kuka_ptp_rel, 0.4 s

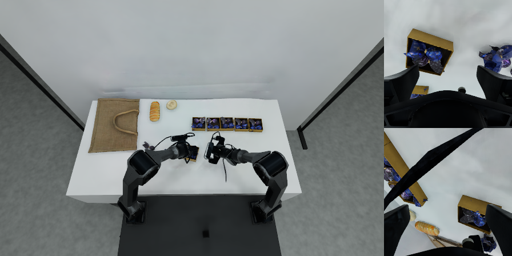R joints 27 107 -40 -14 -12 -31, 327 -83 95, 52 38 -77, -85 31 -42, 99. L joints -45 115 -60 32 32 -77, 310 79 80, 35 3 -94, -11 99 -1, 98. Camera -116 29 1141, 48 0 -88, 0 -100 0

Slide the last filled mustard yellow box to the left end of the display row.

R: PTP_REL {A1 -4.34, A2 -4.74, A3 -0.53, A4 17.46, A5 13.06, A6 -16.98}
R: GRIP(99.3)
L: PTP_REL {A1 -1.36, A2 0.14, A3 3.23, A4 7.61, A5 -5.33, A6 0.28}
L: GRIP(99.6)
